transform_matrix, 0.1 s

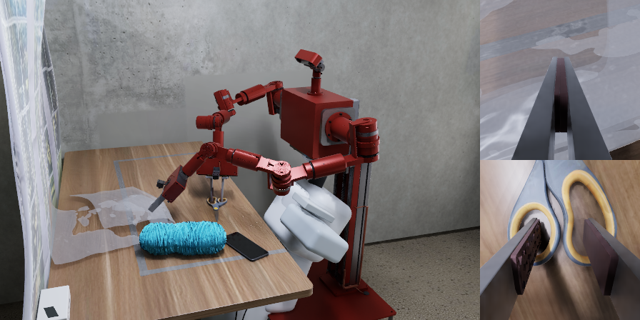R 455 64 16, 13 28 -95, 90 -43 -1, 33. L 722 139 52, 65 -22 -73, -32 -95 0, 0. Camera 944 1676 793, -32 -88 -34, -94 34 0
right matrix: 0.413 0.902 0.128 0.455 0.858 -0.433 0.278 0.064 0.306 -0.005 -0.952 0.016; gripper: 0.033
left matrix: 0.691 -0.322 0.648 0.722 -0.238 -0.947 -0.217 0.139 0.683 -0.005 -0.730 0.052; gripper: 0.000

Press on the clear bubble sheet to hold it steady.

right matrix: 0.414 0.901 0.128 0.455 0.857 -0.433 0.279 0.064 0.307 -0.006 -0.952 0.017; gripper: 0.074
